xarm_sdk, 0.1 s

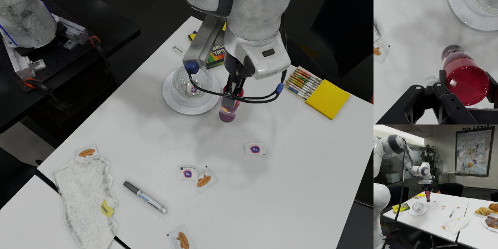R 665 192 156, 2 1 -100, -32 95 0, 50. Camera 801 -134 653, -30 34 -89, 74 67 1
arm.set_servo_cartesian([664.6, 192.2, 155.6, 179.9, 1.2, -161.6])
arm.set_gripper_position(481)

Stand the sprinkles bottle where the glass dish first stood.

arm.set_servo_cartesian([681.5, 205.7, 112.6, 179.3, -0.4, -162.6])
arm.set_gripper_position(96)
